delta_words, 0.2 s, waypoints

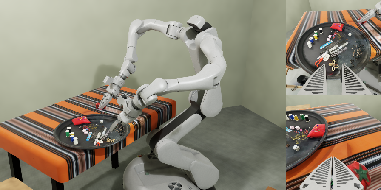R -283 783 1902, -56 74 -36, -54 0 84, 0. L -145 725 1470, -49 74 46, 69 0 73, 47. Camera 826, 0 34 94, 100 0 0

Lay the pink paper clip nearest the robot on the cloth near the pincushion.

R down 5 tipaway 0 close 1 L right 0 open 1
